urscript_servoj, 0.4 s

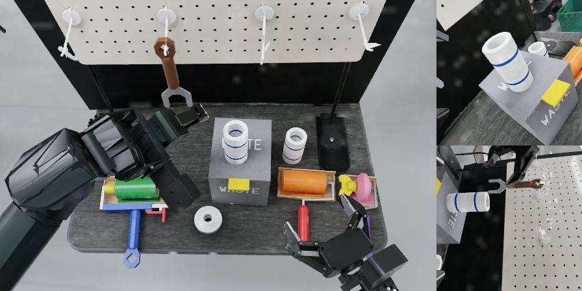R joints 32 -5 3 -120 -5 -3 22, 402 -126 239, 89 46 1, 46 -89 -2, 107. L joints -29 35 -35 -104 -62 -21 -56, 550 92 272, 64 -38 -67, -22 74 -64, 78. Camera 145 -1 865, 52 5 -85, 1 -100 -5
servoj([0.5636, -0.0915, 0.0525, -2.0982, -0.0874, -0.0492, 0.3911]) # right
rq_move(0) # right
servoj([-0.5128, 0.6054, -0.6024, -1.8096, -1.0850, -0.3608, -0.9822]) # left
rq_move(69) # left

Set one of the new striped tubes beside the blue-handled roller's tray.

servoj([-0.6393, 0.5252, -0.8617, -1.8946, -1.4174, -0.4722, -1.1705]) # left
